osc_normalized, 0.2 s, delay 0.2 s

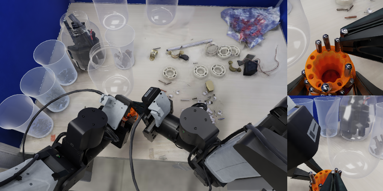R 251 48 94, 54 82 -18, 84 -55 -1, 3. L 244 77 42, 72 -40 -57, -49 -87 0, 53. Camera 51 4 564, 44 4 -90, 5 -100 -2

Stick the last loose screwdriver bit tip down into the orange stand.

[0.000, 0.000, 0.004, 0.000, 0.000, 0.000, 1.00, 0.000, 0.000, 0.000, 0.000, 0.000, 0.000, 0.13]
